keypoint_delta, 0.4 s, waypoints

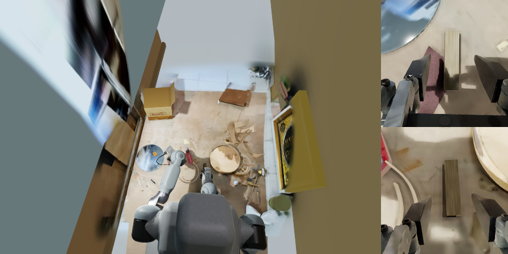R 132 1512 285, 1 82 57, 100 0 -2, 47. L -147 1516 408, -27 92 29, 72 -1 70, 50. Camera 1572, 1 92 40, 100 -1 0

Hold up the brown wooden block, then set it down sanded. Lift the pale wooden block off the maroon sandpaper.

R502532496509500500491500500 L505534499491501492505499504
